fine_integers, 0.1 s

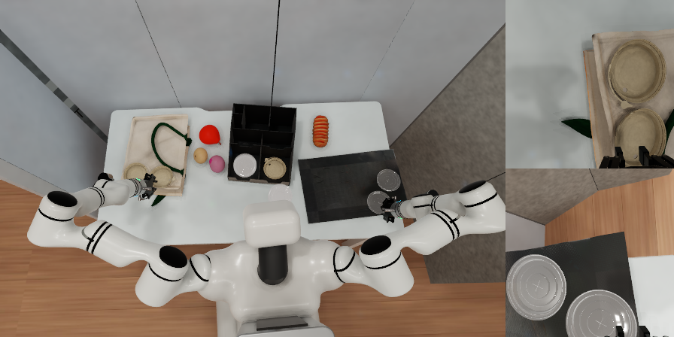R 211 -457 43, 19 -2 -98, -98 7 -19, 22. L 332 404 120, 34 -7 -94, 92 -19 34, 23. Camera -40 37 1278, 34 0 -94, -4 -100 -1
21145,-45678,4276,-20499,22012,-2090,2185,33162,40402,11996,22095,18013,3152,2321

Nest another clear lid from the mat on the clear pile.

20948,-45415,2658,-20544,21976,-2000,2270,33158,40403,11991,22085,18035,3153,2312
